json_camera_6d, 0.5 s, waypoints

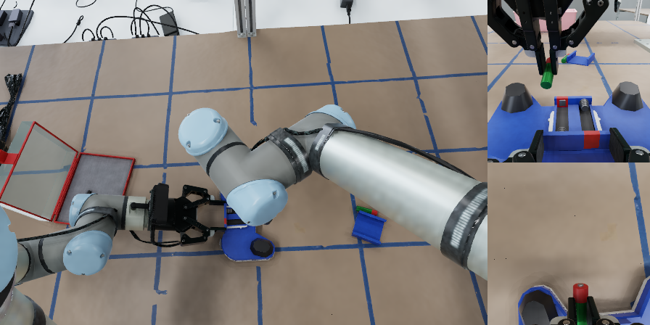R 43 78 772, 35 41 84, -5 91 -42, 13. L -50 127 796, 97 8 25, 4 91 -42, 62. Camera 823, -6 -41 -91
{"right": {"position": [0.043, 0.078, 0.772], "rotation": [0.935, -0.108, -0.338, -0.047, 0.906, -0.420], "gripper": 0.013}, "left": {"position": [-0.050, 0.127, 0.796], "rotation": [0.256, -0.415, -0.873, 0.037, 0.907, -0.420], "gripper": 0.062}}

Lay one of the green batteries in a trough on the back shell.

{"right": {"position": [-0.002, 0.100, 0.772], "rotation": [0.917, -0.196, -0.347, 0.036, 0.908, -0.417], "gripper": 0.000}, "left": {"position": [-0.050, 0.127, 0.796], "rotation": [0.255, -0.414, -0.874, 0.035, 0.907, -0.419], "gripper": 0.022}}
